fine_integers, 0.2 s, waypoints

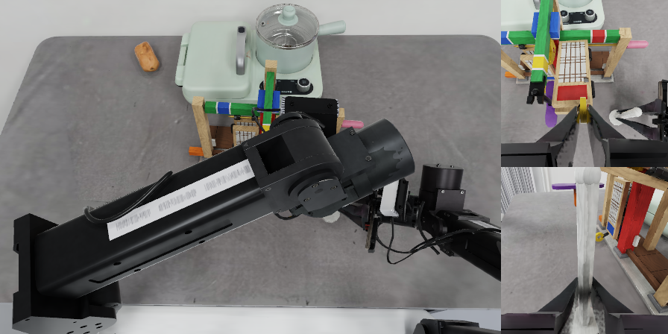R 263 -159 97, 27 91 -31, 96 -28 2, 12. L 258 -73 257, 63 -5 -77, -8 -100 1, 6. Camera -2 -1 702, 49 1 -87, 1 -100 0
26325,-15886,9650,-16760,-12695,-12294,1226,25837,-7320,25732,29255,-1092,10512,558

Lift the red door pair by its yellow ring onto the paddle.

26675,-10693,8097,-16804,-11961,-12766,0,26000,-7096,25958,29219,-1044,10620,0
